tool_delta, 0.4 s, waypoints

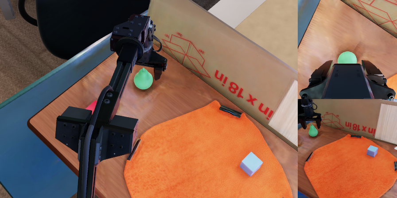R -12 768 537, 2 100 7, 98 -1 -22, 51. Camera 818, 0 85 52, 100 0 0

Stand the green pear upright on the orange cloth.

R501500503500499499499
